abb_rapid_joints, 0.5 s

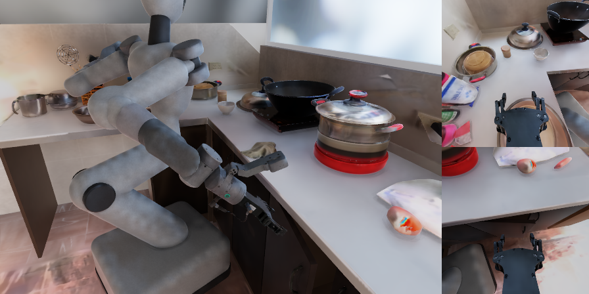R joints -72 6 74 -90 39 15 52, -54 -660 35, 65 -34 -68, -46 -89 0, 70. L joints 60 34 -79 -125 -39 41 -61, 254 445 191, 76 -26 -60, -34 -94 -2, 70. Camera -516 -1011 501, 57 71 -42, 78 -63 0
T_ROB_R: MoveAbsJ [-72.2,6.0,74.1,-89.7,38.6,15.0,52.0], vmax, fine, tool0;
T_ROB_R: g_MoveTo 70.4;
T_ROB_L: MoveAbsJ [60.3,34.3,-79.2,-125.0,-39.4,41.4,-60.6], vmax, fine, tool0;
T_ROB_L: g_MoveTo 70.4;

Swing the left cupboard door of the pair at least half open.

T_ROB_R: MoveAbsJ [-72.5,9.0,66.4,-85.5,43.1,9.0,47.2], vmax, fine, tool0;
